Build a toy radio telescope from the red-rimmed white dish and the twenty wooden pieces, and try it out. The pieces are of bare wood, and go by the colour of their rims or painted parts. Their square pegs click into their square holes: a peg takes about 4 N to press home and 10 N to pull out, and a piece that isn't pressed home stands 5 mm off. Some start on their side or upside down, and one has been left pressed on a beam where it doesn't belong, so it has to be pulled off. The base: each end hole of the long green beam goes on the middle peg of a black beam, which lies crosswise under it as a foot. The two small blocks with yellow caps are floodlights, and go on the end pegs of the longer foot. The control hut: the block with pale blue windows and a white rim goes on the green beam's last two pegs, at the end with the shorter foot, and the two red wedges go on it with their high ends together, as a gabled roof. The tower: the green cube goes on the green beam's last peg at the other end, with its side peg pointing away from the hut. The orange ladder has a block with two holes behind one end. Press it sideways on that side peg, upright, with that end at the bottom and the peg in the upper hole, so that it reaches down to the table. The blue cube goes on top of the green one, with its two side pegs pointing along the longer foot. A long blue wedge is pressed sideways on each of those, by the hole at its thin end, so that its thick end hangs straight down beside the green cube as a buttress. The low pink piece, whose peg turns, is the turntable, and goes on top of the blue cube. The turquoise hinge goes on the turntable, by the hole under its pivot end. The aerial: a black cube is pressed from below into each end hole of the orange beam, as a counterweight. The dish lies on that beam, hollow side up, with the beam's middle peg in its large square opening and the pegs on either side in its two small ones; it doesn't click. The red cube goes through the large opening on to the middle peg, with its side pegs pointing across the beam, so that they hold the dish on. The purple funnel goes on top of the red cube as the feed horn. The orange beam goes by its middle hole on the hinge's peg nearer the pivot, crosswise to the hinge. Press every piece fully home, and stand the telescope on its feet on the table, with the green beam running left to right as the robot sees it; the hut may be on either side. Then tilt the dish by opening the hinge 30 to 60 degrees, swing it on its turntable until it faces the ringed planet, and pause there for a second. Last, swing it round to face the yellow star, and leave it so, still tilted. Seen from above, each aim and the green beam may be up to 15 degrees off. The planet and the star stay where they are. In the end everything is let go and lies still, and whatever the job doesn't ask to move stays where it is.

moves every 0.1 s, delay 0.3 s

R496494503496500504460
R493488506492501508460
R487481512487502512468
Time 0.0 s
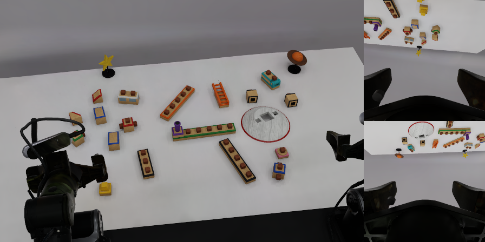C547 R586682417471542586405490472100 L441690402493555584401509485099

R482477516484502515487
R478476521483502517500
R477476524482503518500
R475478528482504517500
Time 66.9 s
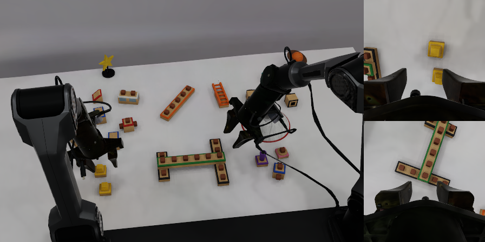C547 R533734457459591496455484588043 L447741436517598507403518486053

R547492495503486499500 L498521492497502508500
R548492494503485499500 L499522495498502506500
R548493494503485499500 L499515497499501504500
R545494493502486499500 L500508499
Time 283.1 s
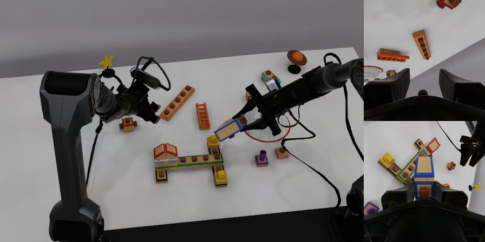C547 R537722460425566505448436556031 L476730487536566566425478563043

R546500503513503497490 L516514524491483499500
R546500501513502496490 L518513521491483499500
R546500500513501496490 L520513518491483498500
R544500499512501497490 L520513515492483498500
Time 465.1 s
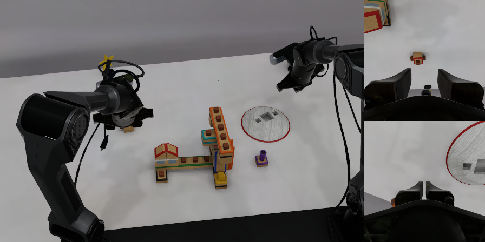C547 R580738508510594534410523463005 L455720457486586549402495482039

R473510478485496504500 L497501498
R474509480486496504500 L502501498
R477508482487497503500 L502501497
R484506486490497502500 L502501497
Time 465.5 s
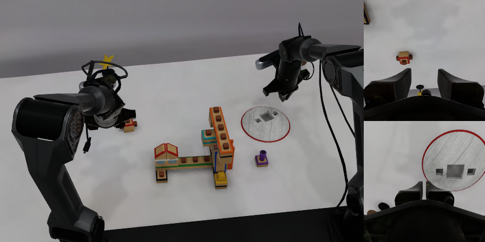C547 R570741502505598517410512458005 L448720457486586550402493483039

R488508488492498501500 L501501497
R491510489494498501500 L501501498
R492511490494498501500
R492510491495498501500
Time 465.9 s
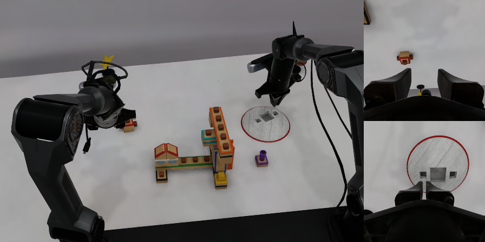C547 R565743499502600508411505455005 L448721457486586550402494484039

R491510491495498501500
R491509491495498501500
R491509491495498501500
R493507492495498500500
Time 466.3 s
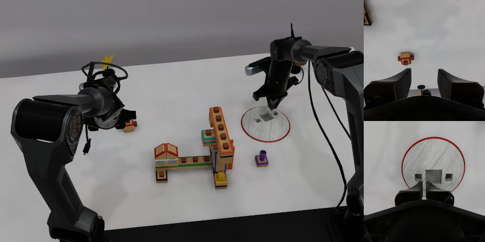C547 R563745498500600506411503454005 L448721457487586550401494484039

R495505493496498500500
R497503494497498500500
R498503494497498500500
R498503494
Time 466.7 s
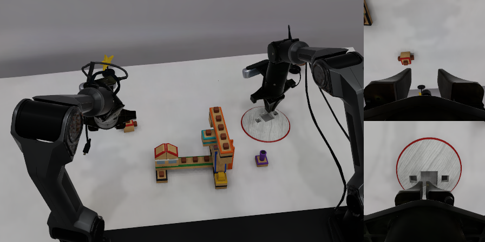C547 R562747497500600503412501453005 L448721457487586550401494484039

R498503494
R498502495
R498501497
hold
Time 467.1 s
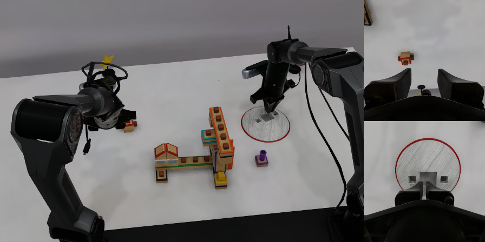C547 R561747496499600502412501452005 L448721457487586550401494484039

hold
hold
hold
R500504500
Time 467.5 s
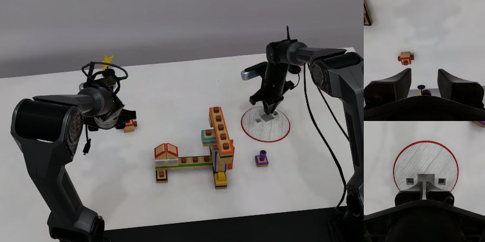C547 R561748496500600501412500452005 L448721457487586550401494484039

R499507500
R499510500
R499511500
R499512500
R499512501
R500510501
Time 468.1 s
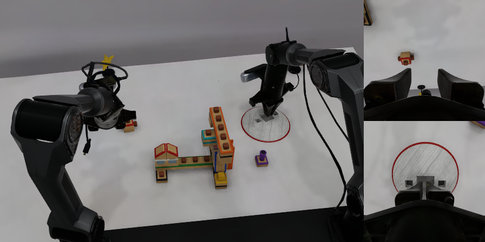C547 R561750495500600499412500452005 L448721457487586550401494484039

R500510500
R500510500
R500509500
R500509500
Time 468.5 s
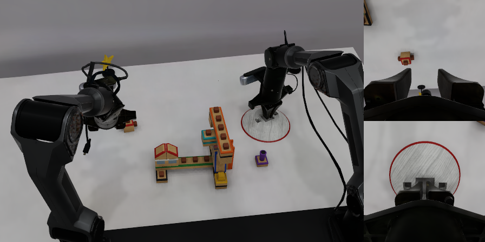C547 R561752495500600499412500452005 L448721457487586550401494484039

R500509500
R500507500
R500505500
R500503500
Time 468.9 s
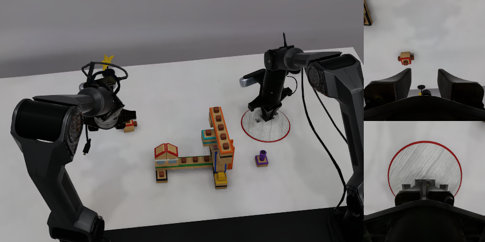C547 R561755495500600499412500452005 L448721457487586550401494484039

R500503500
R500503500
R500503500
R501502499
hold
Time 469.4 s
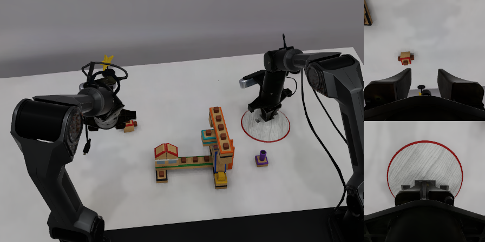C547 R561755495500600499412500452005 L448721457487586550401494484039

hold
hold
hold
hold
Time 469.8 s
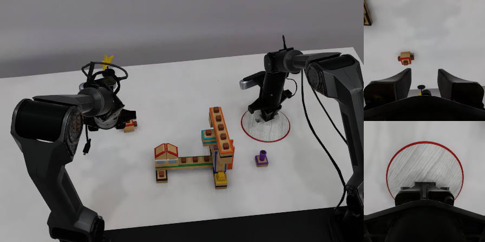C547 R561756495500600500412500452005 L448721457487586550401494484039

R500499501500501500523
R500499501500501500523
R500499501500501500512
R500499501500500500510
R500499500500500500510
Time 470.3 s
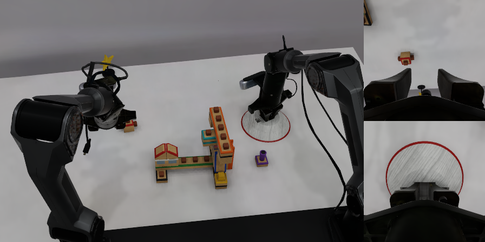C547 R561756495500600500412500452017 L448721457487586550401494484039

R500499500500500500510
R500496500500500500510
R500493500500500500510
R500488500500500500510
R499483501501500500510
R499479502501500500510
R499477502501500500510
R500482502501500500510
R500488501500500500510
